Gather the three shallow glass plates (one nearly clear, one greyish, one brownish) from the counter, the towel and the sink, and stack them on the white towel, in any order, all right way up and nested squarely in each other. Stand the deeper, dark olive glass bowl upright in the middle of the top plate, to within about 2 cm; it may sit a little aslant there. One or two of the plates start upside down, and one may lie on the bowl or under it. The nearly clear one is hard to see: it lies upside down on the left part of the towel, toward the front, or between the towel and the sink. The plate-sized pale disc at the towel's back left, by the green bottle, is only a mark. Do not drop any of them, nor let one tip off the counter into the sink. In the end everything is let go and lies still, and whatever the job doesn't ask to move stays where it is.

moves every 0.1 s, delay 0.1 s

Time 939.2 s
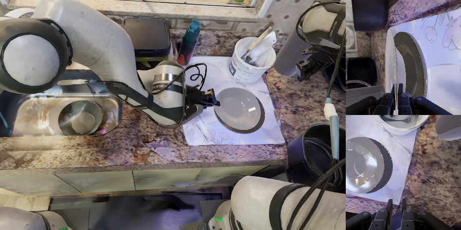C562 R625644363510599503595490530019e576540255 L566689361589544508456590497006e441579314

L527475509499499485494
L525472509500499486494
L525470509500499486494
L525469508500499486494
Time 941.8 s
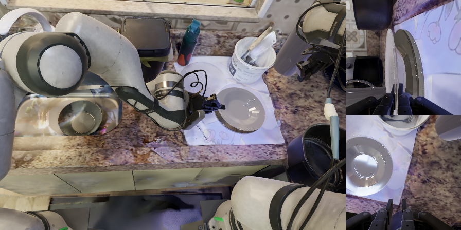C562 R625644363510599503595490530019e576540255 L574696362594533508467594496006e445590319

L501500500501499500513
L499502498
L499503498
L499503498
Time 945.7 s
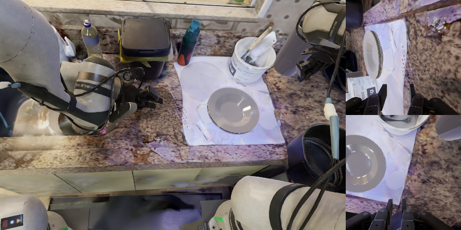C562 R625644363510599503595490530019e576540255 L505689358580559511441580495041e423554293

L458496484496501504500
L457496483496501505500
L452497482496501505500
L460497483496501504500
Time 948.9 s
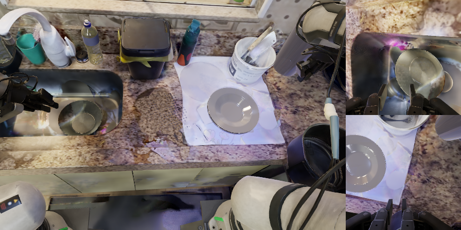C562 R625644363510599503595490530019e576540255 L407701355554584511417555488041e403551284

L467531511497503498500
L467537511497503497500
L469543510497503497500
L475542507497503497500
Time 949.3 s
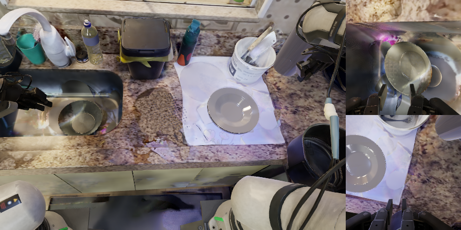C562 R625644363510599503595490530019e576540255 L397709361553584511417554488041e396558291

L481547506497503497500
L486548504497503497500
L488547503497503498500
L491537500498503499500
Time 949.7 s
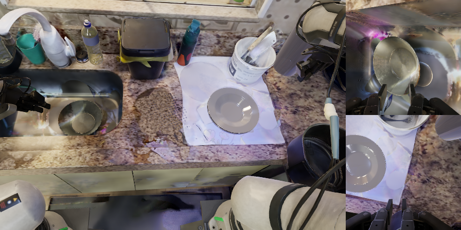C562 R625644363510599503595490530019e576540255 L393718363555583510418556488041e391565298

L492533500498503499500
L492530499
L492528498
L493526497
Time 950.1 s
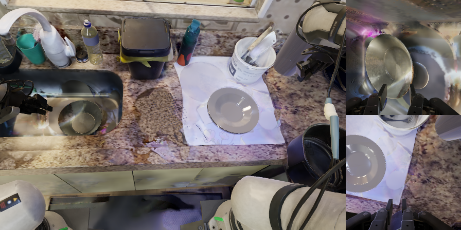C562 R625644363510599503595490530019e576540255 L392726365556582509418557488041e387572302

L494524496
L494522495
L494520495
L495519495
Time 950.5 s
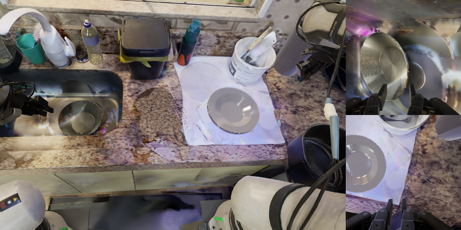C562 R625644363510599503595490530019e576540255 L392731366556582509418557488041e386576305

L495519495
L495517495
L496515494
L496512494
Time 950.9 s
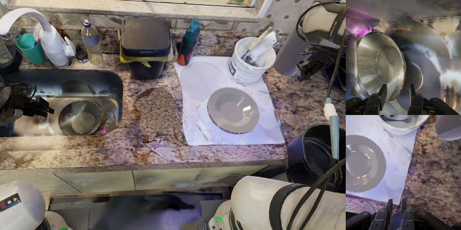C562 R625644363510599503595490530019e576540255 L391734366556582509418557489041e385578306

L496510493
L496509493
L496509493
L497508493
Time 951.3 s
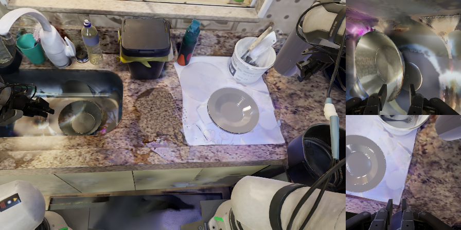C562 R625644363510599503595490530019e576540255 L391734366556582508418557489041e385579306

L498506496
L500503498
hold
L502498502
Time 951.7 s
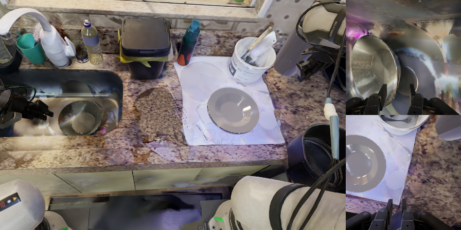C562 R625644363510599503595490530019e576540255 L390737364556583507418556489041e383580306

L502498502
L501498501
hold
hold
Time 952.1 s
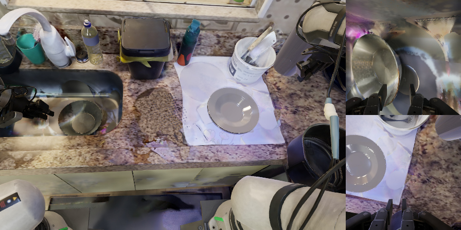C562 R625644363510599503595490530019e576540255 L390736365556583507418556490041e383580306

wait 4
L507508499500499500494
L512516499500499500494
L518525498500499500495
L521531498
L522533499
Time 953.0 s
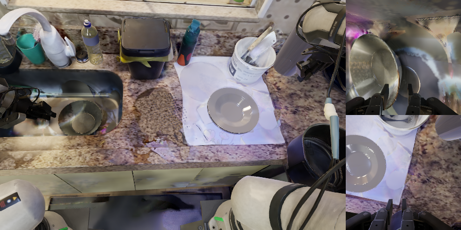C562 R625644363510599503595490530019e576540255 L394741364556583506418556490034e383583308

L522534500
L515525503
L508517504
L502509505
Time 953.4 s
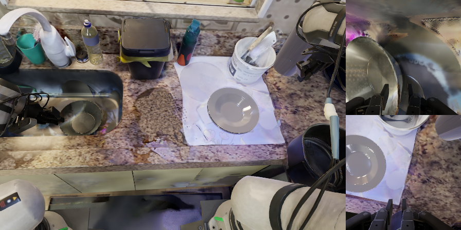C562 R625644363510599503595490530019e576540255 L399747363556583506418556488034e382587310

L500505506
L500504505
L501504504
L501504502501500501466
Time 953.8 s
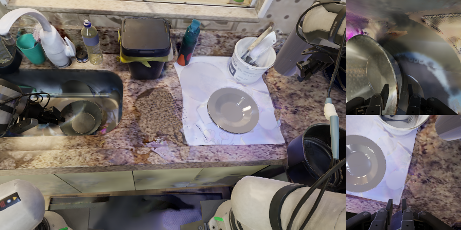C562 R625644363510599503595490530019e576540255 L399748364556582507418557488034e382588311

L500504501500501501466
L499503500500501501469
L499502500500500501480
L499501499500500500489
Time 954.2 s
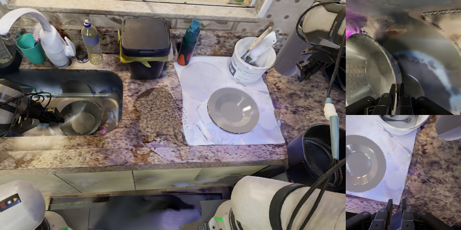C562 R625644363510599503595490530019e576540255 L399749365556583507418556489009e383589311

L499500498500500500494
L499500498500500500494
L499500498500500500494
L499500498
L499500498
L499500498
L499500498
L499500498
L500500498
L500480498
L501461497
L502441497
